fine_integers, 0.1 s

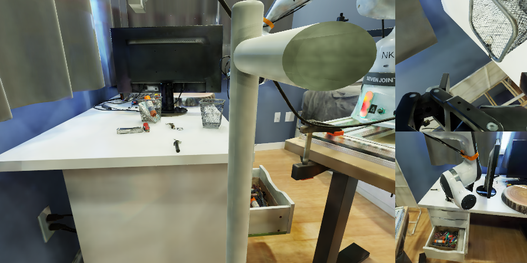R 383 284 156, -13 95 -30, -34 -33 -88, 88. Camera -286 789 250, 84 -45 -31, -48 -88 0
38323,28414,15589,-18742,2361,3635,8820

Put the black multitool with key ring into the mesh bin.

38297,29136,17571,-21973,-3183,1771,8817
